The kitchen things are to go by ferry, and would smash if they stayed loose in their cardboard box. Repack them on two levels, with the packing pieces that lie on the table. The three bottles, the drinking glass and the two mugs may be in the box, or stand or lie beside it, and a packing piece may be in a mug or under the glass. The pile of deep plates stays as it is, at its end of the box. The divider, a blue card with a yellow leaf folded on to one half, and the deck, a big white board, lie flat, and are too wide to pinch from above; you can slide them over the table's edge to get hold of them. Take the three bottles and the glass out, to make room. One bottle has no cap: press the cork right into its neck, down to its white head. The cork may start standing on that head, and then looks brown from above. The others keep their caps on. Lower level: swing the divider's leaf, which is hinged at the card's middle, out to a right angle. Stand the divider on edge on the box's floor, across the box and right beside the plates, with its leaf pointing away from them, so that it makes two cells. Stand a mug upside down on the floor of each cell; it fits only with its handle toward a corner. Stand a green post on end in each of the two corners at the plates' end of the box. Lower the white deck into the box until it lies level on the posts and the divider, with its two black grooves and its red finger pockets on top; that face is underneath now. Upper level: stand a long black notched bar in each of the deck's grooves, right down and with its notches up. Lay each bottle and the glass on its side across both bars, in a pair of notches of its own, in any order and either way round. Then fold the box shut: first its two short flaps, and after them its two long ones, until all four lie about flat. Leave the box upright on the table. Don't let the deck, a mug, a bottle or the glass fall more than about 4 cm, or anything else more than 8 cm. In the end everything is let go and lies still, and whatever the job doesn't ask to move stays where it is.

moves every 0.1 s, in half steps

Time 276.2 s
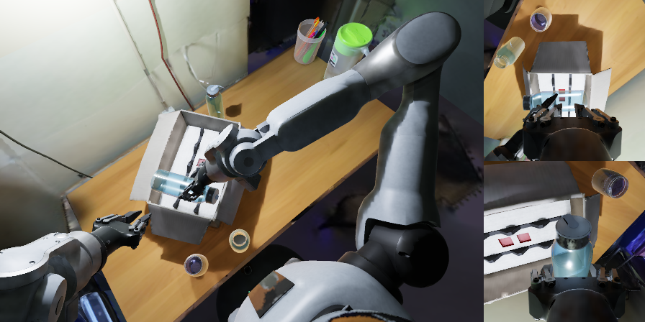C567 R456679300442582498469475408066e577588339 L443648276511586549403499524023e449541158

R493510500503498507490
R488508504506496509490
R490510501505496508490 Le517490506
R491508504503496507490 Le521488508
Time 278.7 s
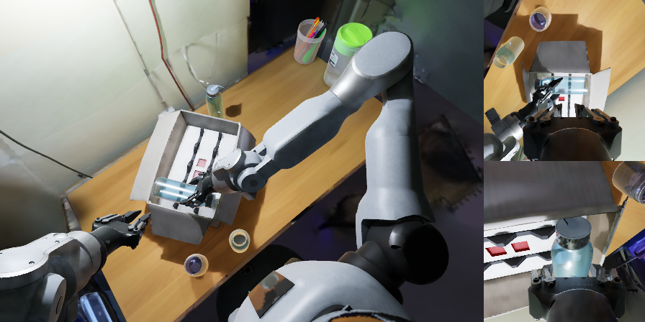C567 R451699301433574500477479405066e571601343 L443648276511586550403499524023e452540159

R501528498
R499522497
R498516499
R498514499
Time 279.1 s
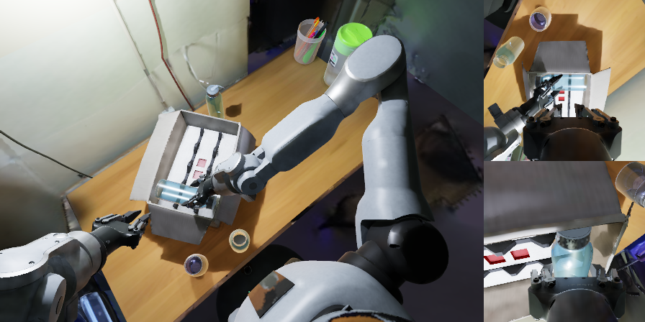C567 R451704301433574500477479405066e570603343 L443648276511586550403499524023e452540159

R500512500
R500512500
R498512499
R498512499
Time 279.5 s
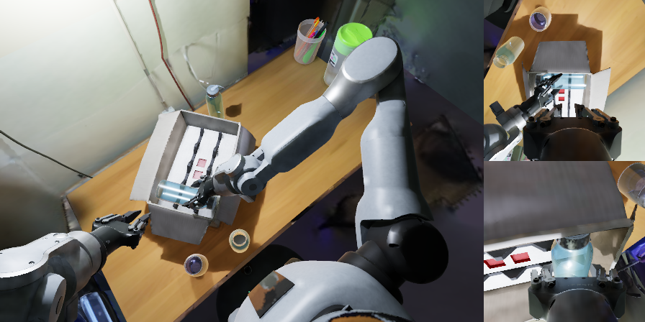C567 R451706301433574500477479405066e569604344 L443648276511586550403499524023e452540159

R498506499
hold
hold
hold
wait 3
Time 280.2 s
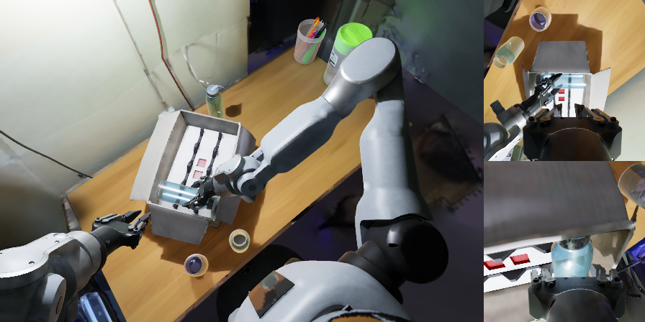C567 R451706301433574500477479405066e569605344 L443648276511586550403499524023e452540159

R500500500500500500514
R500500500500500500507
R500500500500500500505
hold
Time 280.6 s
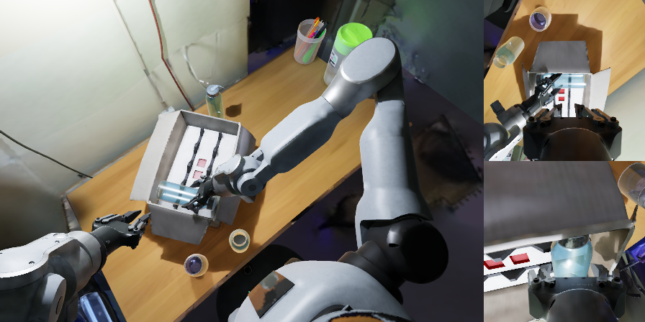C567 R451706301433574500477478405073e570604344 L443648276511586550403499524023e452540159

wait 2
R523476501
R547450501
R541428503
R527422498
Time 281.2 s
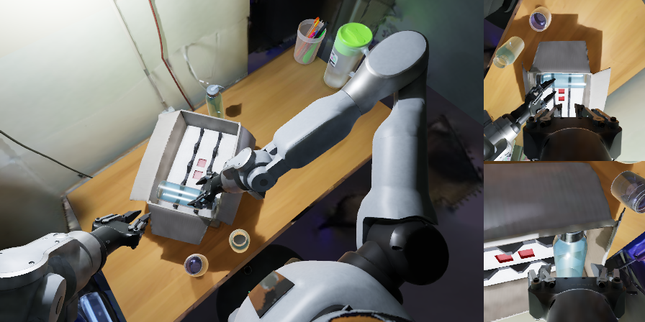C567 R458696301433575499476478405073e579599342 L443648276511586550403499524023e452540159

R510416499
R502414501
R498446503
R496478502
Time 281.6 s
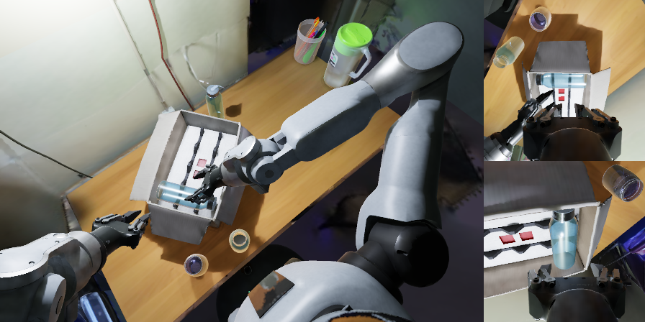C567 R459683301433574500477478405073e585593340 L443648276511586550403499524023e452540159

hold
hold
hold
R513500527497506501520
R525500557496512500520
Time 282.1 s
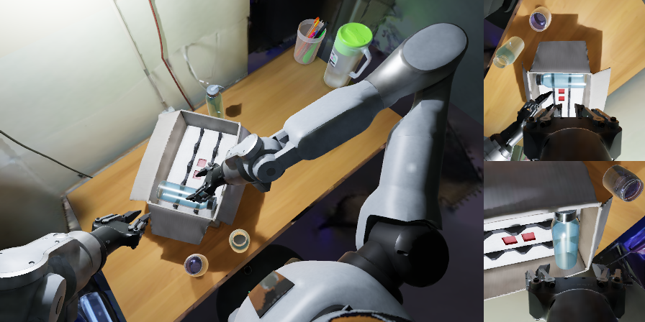C567 R460683304433574500475477406083e588594339 L443648276511586550403499524023e452540159

R532500573496518500514
R517498544497510501500
R518500542496510502500
R524500558494514501500
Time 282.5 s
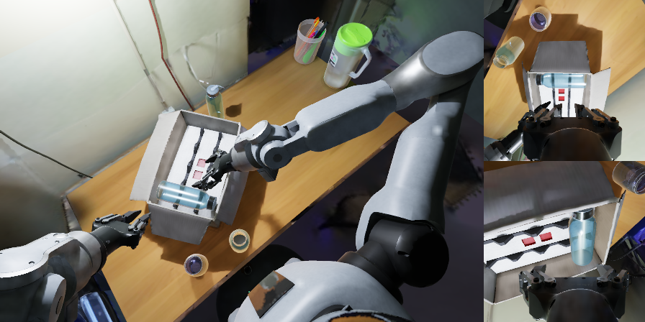C567 R465683315432574504467474409092e597596337 L443648276511586550403499524023e452540159

R532502573494518501500
R519500545497510501500
R519502545497510501500
R522500559496512502500
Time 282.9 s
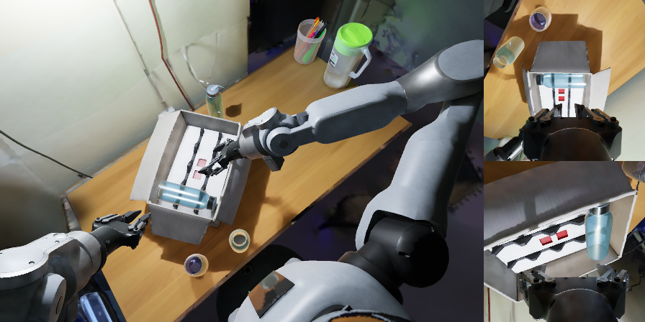C567 R469683325432573507460472413092e605599334 L443648276511586550403499524023e452540159

R529500573496516502500
R518500547499510502500
R516500546499508502500
R522500559499510502500
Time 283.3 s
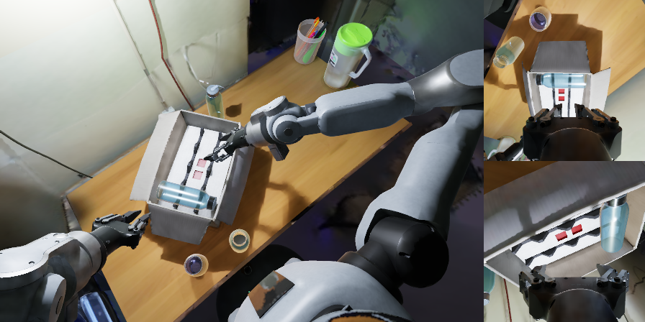C567 R473683336432573511454470417092e612601331 L443648276511586550403499524023e452540159

R527500577498514503500
R516500546499510502500
R516502549501510503500
R517500558500510504500
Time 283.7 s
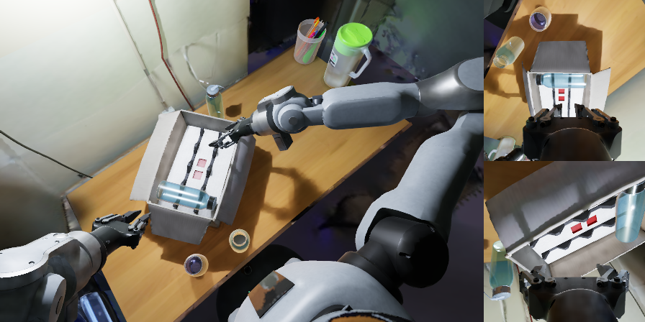C567 R477683347431571516449468420092e616603329 L443648276511586550403499524023e452540159

R525502576500512504500
R518502547501508503500
R518504547502508501500
R516504560502506504500
